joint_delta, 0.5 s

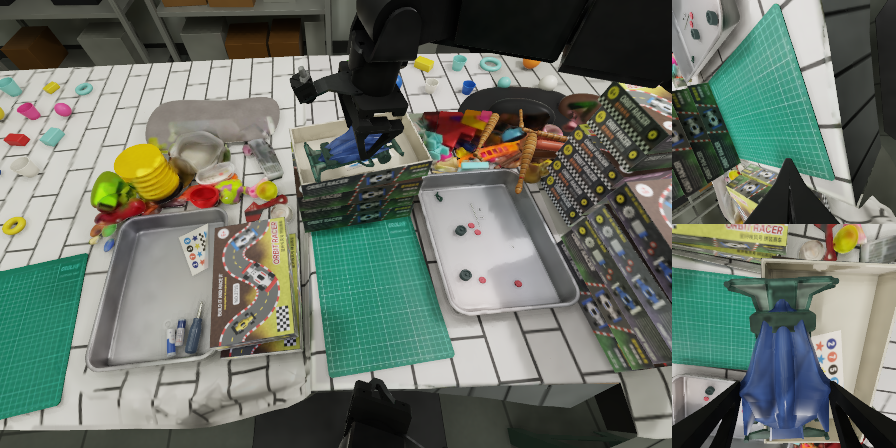R joints -82 18 92 -77 -77 45 73, 566 -8 237, -3 14 -99, 97 25 1, 68. L joints -18 -12 -63 125 -55 -45 -69, 234 -28 84, 64 -19 -74, -71 22 -67, 0. Torso joints 11. Base. Camera 218 24 567, 50 1 -86, 0 -100 -1

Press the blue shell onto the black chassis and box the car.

R490444526619507525458487 L492504504501495496502500 B500500501
